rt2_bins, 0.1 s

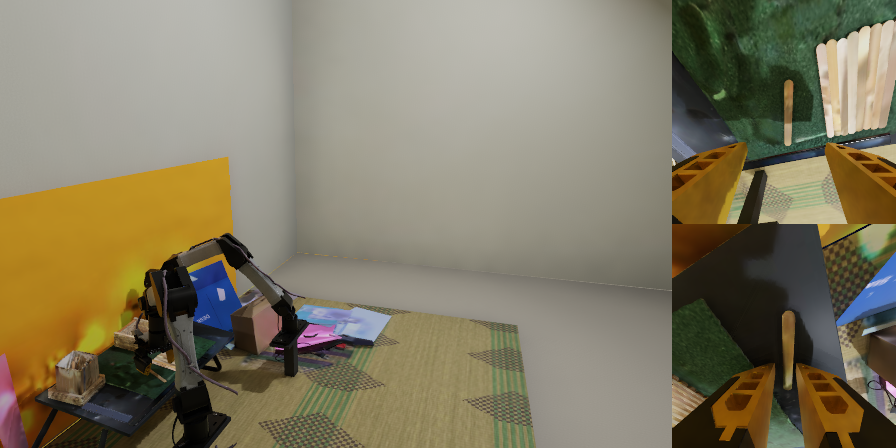R 444 -180 44, 12 -3 -99, -38 -93 -2, 20. L 277 114 54, 13 -2 -99, -28 -96 -2, 78. Camera -665 1167 855, 30 -92 -25, -95 -31 0

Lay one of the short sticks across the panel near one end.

0 128 128 128 128 128 128 200 128 128 125 128 128 128 42
